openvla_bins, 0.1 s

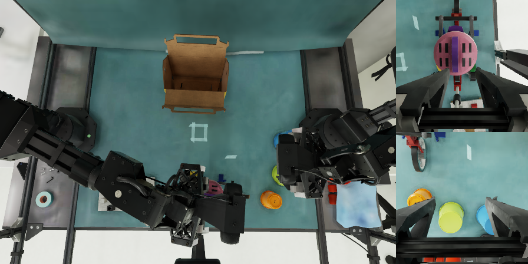R 215 78 544, -31 15 94, 3 -99 16, 65. L 6 160 499, 33 25 91, -11 97 -23, 34. Camera 784, 0 -21 -98

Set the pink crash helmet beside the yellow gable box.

128 129 127 126 128 128 253 129 129 130 128 129 129 129
